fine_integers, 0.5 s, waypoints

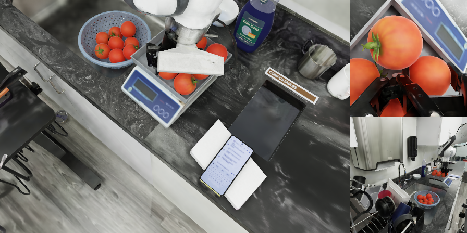R 446 -483 108, -8 15 -98, -67 72 17, 55. Camera 135 -717 672, 35 22 -91, 63 -78 6
44611,-48326,10825,11337,-28972,-2694,5548

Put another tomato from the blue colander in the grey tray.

44485,-48170,10825,11348,-28934,-2778,7048
